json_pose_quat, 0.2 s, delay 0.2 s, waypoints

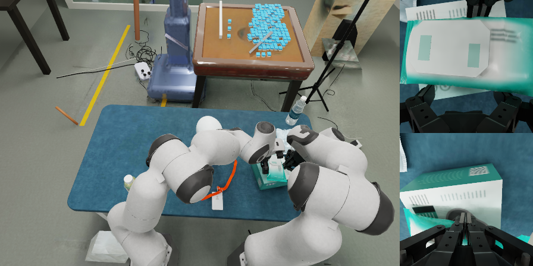R 411 -368 135, 0 34 -94, -99 -11 -4, 1. L 415 -260 130, 1 -20 -98, -99 -12 2, 85. Camera -129 28 1169, 56 4 -83, 8 -100 1
{"right": {"position": [0.411, -0.368, 0.135], "rotation": [0.130, -0.735, 0.656, 0.116], "gripper": 0.001}, "left": {"position": [0.415, -0.260, 0.130], "rotation": [0.073, 0.746, -0.659, 0.070], "gripper": 0.085}}

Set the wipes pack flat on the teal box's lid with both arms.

{"right": {"position": [0.422, -0.361, 0.140], "rotation": [0.146, -0.736, 0.651, 0.110], "gripper": 0.000}, "left": {"position": [0.419, -0.275, 0.124], "rotation": [0.074, 0.748, -0.655, 0.083]}}
